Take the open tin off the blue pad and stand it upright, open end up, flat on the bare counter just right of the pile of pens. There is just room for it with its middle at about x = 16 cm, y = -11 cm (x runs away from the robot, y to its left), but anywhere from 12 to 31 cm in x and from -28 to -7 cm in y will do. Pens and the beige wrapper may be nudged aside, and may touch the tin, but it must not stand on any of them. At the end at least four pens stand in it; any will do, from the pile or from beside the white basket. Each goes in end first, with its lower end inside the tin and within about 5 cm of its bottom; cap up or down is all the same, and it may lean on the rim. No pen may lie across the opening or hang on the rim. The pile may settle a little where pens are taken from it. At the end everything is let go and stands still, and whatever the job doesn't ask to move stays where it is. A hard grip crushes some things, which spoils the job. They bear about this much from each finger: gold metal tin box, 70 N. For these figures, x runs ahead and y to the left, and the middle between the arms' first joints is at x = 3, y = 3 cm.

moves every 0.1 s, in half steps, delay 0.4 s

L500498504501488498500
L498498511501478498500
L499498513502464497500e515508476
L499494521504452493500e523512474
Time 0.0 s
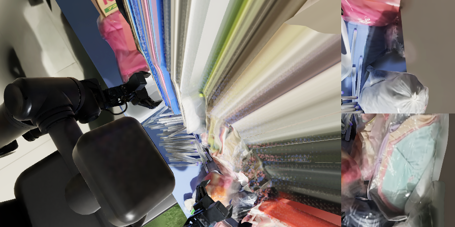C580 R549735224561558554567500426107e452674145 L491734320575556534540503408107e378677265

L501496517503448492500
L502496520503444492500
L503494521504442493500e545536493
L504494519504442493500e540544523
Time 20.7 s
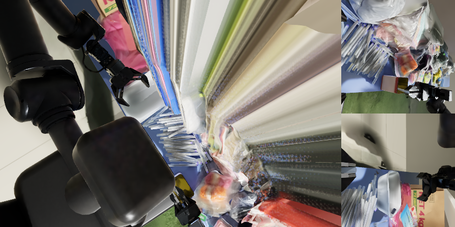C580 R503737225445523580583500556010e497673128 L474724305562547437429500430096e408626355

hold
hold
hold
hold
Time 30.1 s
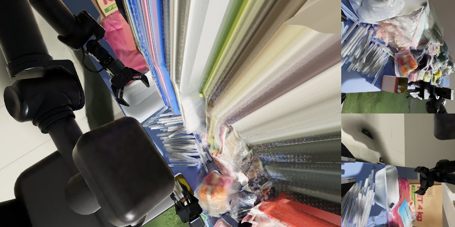C580 R505735228448522583585500553024e487677131 L474724305562547437429500430096e408626355

R470496592463468460505
R474500590467464458506
R480506589472462459500
R487524581476460459500
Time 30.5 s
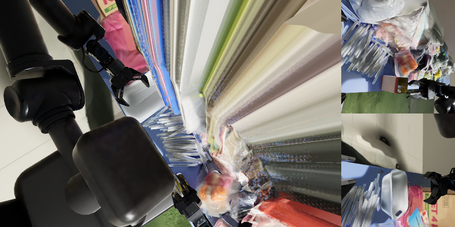C580 R501732235445544571579500561029e492675130 L474724305562547437429500430096e408626355

R491536577482456458500
R501558562482454458500
R507570552483452459500
R512572541486456463500
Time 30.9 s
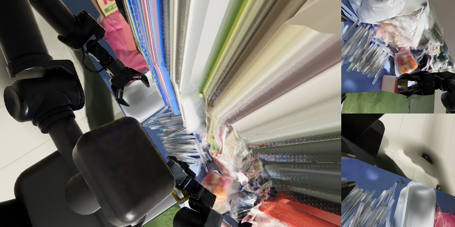C580 R496737249449576540561499580035e504688145 L474724305562547437429500430096e408626355

R512568534488460466500
R508550524490470475500e534502562
R507532519493480481500e529498547
R510514511497490489500
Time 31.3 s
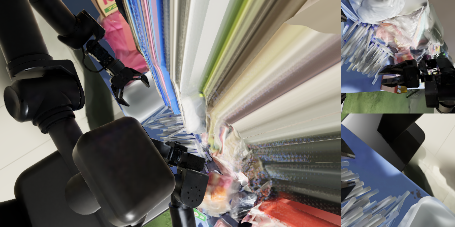C580 R496750260465593514531497595035e514697167 L474724305562547437429500430096e408626355

R504504505
hold
hold
hold
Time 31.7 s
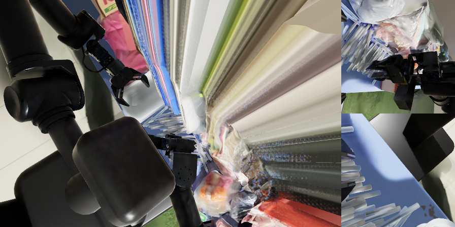C580 R497759264479598503512500599035e520698178 L474724305562547437429500430096e408626355

R502516501500496500500
R498534503500492500500
R497536501
R496532500
R497518501500500500466
R498506499500500500466
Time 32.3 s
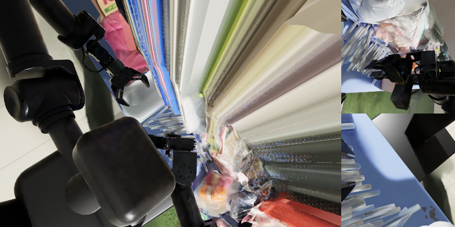C580 R497761265479598502510500599035e520698179 L474724305562547437429500430096e408626355

R498500499500500500477
R498500499500500500486
R498500499500500500486
R498500499500500500486
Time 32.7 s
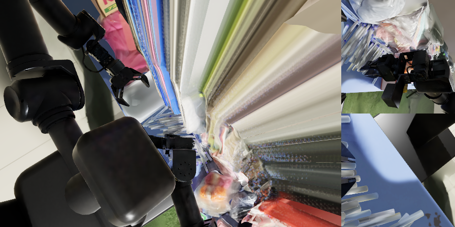C580 R497767265480598502508500600020e520698180 L474724305562547437429500430096e408626355

R487498501
R476496501
R468486501
R470476502
R479472503
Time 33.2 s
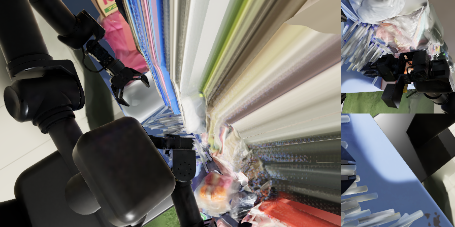C580 R497767265480598502508500600016e520698180 L474724305562547437429500430096e408626355

R483474504e508498505
R493486503e511498505
R502496501
R504500500
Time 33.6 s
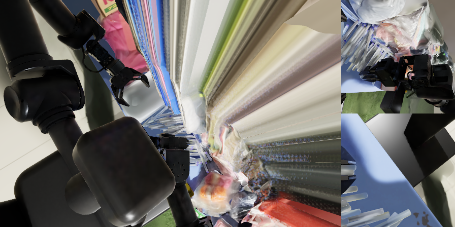C580 R492765265480598501508500600016e517699181 L474724305562547437429500430096e408626355

hold
hold
R503480495502510504490
R504462490505520508490
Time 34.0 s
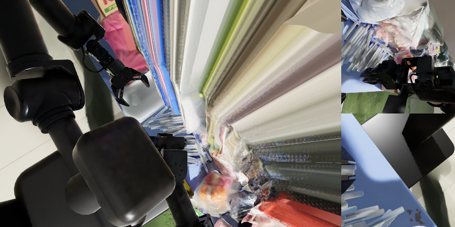C580 R490761265479598502508500600016e518699181 L474724305562547437429500430096e408626355

R503434483506536513490
R503412476507548519490
R503398473512554522490
R505396470513556525490
R509398463517552530490e479482425
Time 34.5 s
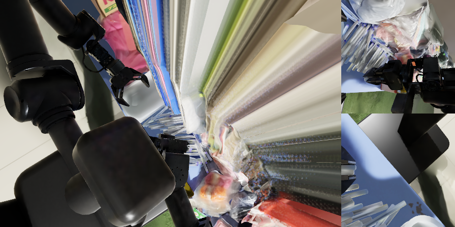C580 R491756264476597506519498598016e517699177 L474724305562547437429500430096e408626355

R514402459523550531490e477470410
R525416449529542533490
R526426441533536537490
R539444430536530537490
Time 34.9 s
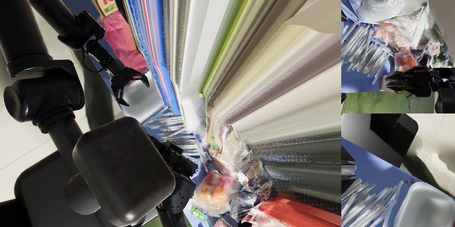C580 R492735259467591525555497584016e511697164 L474724305562547437429500430096e408626355

R542458425540524535490
R548470419540524537490e383398412
R552476414540524537490e393422449
R546524427527520529490
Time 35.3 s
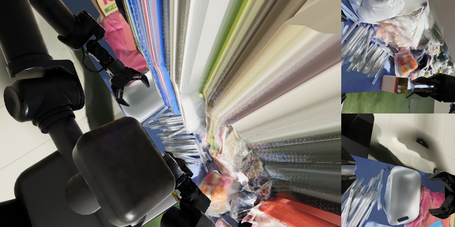C580 R496717252456570556576496565016e502686142 L474724305562547437429500430096e408626355

R532560445519514522490
R521578466511508512490
R516584479506504506490
R514582485
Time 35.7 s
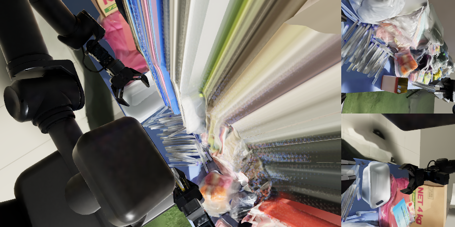C580 R503709239450536579584497554016e484671127 L474724305562547437429500430096e408626355

R514582485503500502490
R512568489505500503490
R511556493
R508530498502502501516
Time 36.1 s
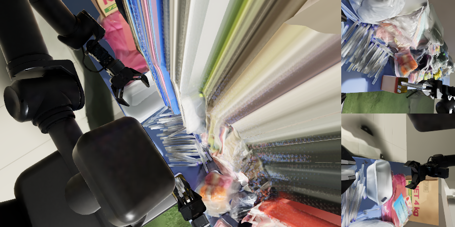C580 R507723232451526584586500550016e481674130 L474724305562547437429500430096e408626355

R504510500500500500516
R502500501500500500513
hold
hold
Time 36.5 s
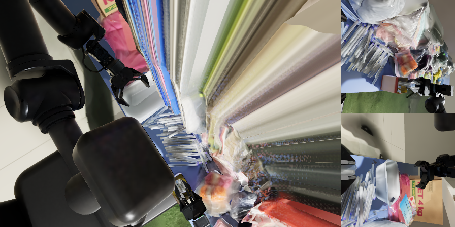C580 R509735230451523584586500551016e483680135 L474724305562547437429500430096e408626355

hold
hold
hold
hold
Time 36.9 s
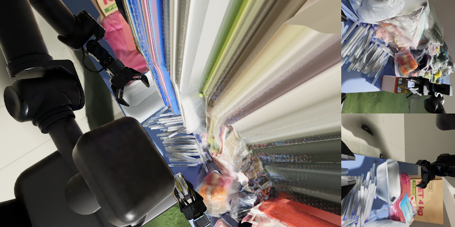C580 R509737230451523584586500550030e484681136 L474724305562547437429500430096e408626355

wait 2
R503484495
R507468488
R520454468497500498511
R528448452493498496511
R536454435488498493525
R539462427486498491520
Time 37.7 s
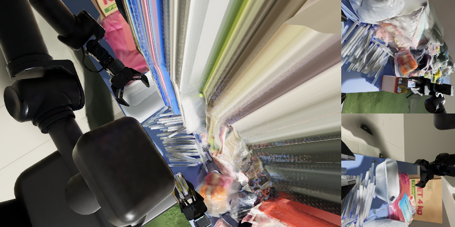C580 R510735230451522584587500550030e484681135 L474724305562547437429500430096e408626355

R539470427486498491528
R538472432485500493519
R528480449489500495518
R519486462493500496509
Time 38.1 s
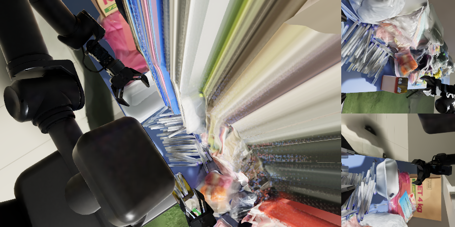C580 R517724220452528583587500550051e486671127 L474724305562547437429500430096e408626355

R507494481497500498505
R502498494
hold
hold
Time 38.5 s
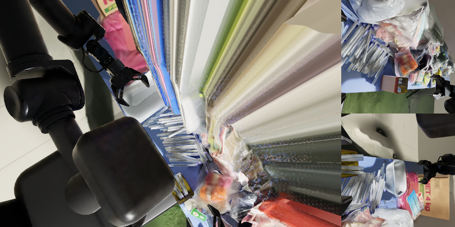C580 R523719209453536581587500550075e487663122 L474724305562547437429500430096e408626355

hold
hold
hold
hold
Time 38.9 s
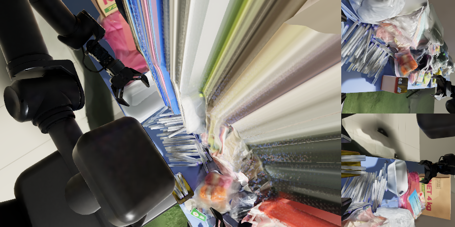C580 R525719207454537581587500550080e487662121 L474724305562547437429500430096e408626355

hold
hold
hold
hold
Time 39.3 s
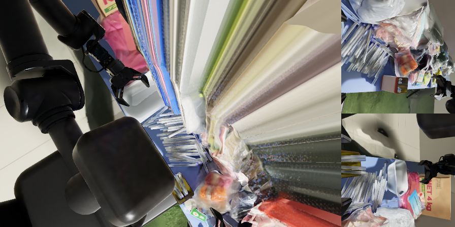C580 R525719207454537580587500550080e487661121 L474724305562547437429500430096e408626355

hold
hold
hold
